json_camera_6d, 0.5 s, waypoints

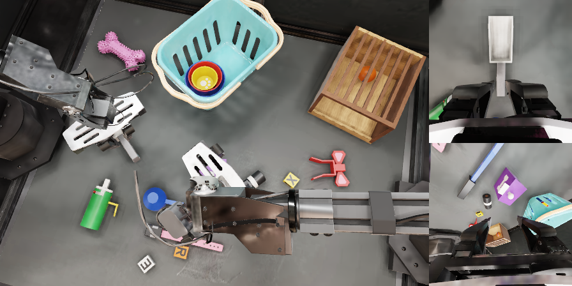R 34 51 586, 20 -12 97, -63 -77 3, 70. L -198 -6 672, 1 29 96, 82 -55 15, 27. Camera 700, -1 -29 -96
{"right": {"position": [0.034, 0.051, 0.586], "rotation": [-0.750, 0.621, 0.229, -0.632, -0.774, 0.029], "gripper": 0.070}, "left": {"position": [-0.198, -0.006, 0.672], "rotation": [-0.573, -0.783, 0.243, 0.820, -0.552, 0.155], "gripper": 0.027}}

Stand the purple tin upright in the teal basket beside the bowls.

{"right": {"position": [0.023, 0.053, 0.609], "rotation": [-0.999, 0.051, 0.013, -0.046, -0.964, 0.263], "gripper": 0.071}, "left": {"position": [-0.198, -0.006, 0.673], "rotation": [-0.574, -0.782, 0.243, 0.819, -0.553, 0.155], "gripper": 0.027}}
